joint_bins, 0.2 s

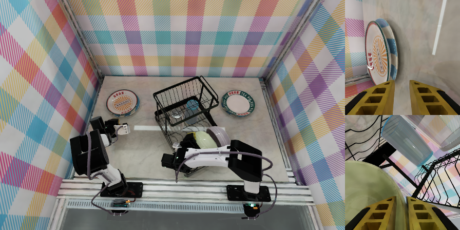R joints 76 110 69 -62 78 -30, 236 -43 157, 94 -29 -20, 34 61 72, 12. L joints 24 91 27 22 28 102, 354 384 49, 79 -14 -60, -61 -9 -79, 18. Camera -148 49 962, 53 2 -85, 3 -100 -1

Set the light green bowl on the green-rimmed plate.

128 128 128 129 128 127 0 128 128 128 127 128 128 49
